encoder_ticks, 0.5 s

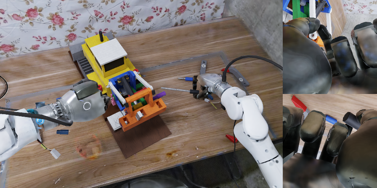R joints -68 -20 1 -121 -71 -17 44, 534 -276 89, 35 42 -84, -89 42 -16, 14, tips 54 -142 239, 54 -166 239, 48 -134 149, 70 -130 139, 78 -143 115. L joints 50 67 0 -128 75 -47 9, 463 105 304, 65 -24 -72, 9 -92 39, 0, tips -18 152 230, -21 158 230, -7 147 143, 14 148 139, 24 161 123. Camera 64 92 893, 54 -16 -83, -29 -96 0
1270,1825,2057,668,1241,1853,2546,14,54,-142,239,54,-166,239,48,-134,149,70,-130,139,78,-143,115,2614,2806,2052,590,2906,1514,2153,0,-18,152,230,-21,158,230,-7,147,143,14,148,139,24,161,123

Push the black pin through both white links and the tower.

1205,1803,2094,636,1287,1933,2423,0,54,-142,239,54,-166,239,48,-134,149,70,-130,139,78,-143,115,2502,2714,2207,536,2888,1530,1996,0,-18,152,230,-21,158,230,-7,148,143,14,148,139,24,161,123
